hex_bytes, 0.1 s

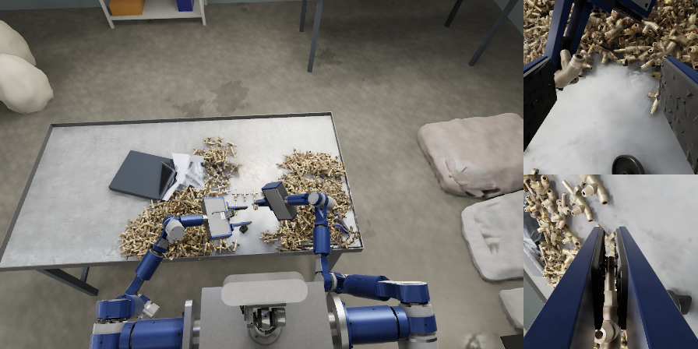R -18 1203 625, -68 68 29, 45 69 -57, 5. L -65 1154 543, 85 44 30, 25 16 -95, 57. Camera 1286, 0 84 54, 100 0 0

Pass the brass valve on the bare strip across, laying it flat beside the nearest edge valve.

8027DC8127FE86373AFFF7E182A7F07A27BD7E55B2
